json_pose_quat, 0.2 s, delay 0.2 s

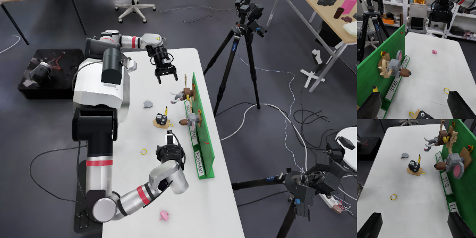R 246 -201 339, -2 81 -58, 100 -2 -7, 87. L 287 217 364, 17 -92 -34, -97 -22 12, 87. Camera 231 -695 1285, 7 57 -82, 99 -13 0
{"right": {"position": [0.246, -0.201, 0.339], "rotation": [0.341, -0.644, -0.612, -0.306], "gripper": 0.087}, "left": {"position": [0.287, 0.217, 0.364], "rotation": [0.394, 0.660, -0.485, 0.416], "gripper": 0.087}}

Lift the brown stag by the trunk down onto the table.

{"left": {"position": [0.315, 0.191, 0.375], "rotation": [0.372, 0.662, -0.397, 0.515]}}
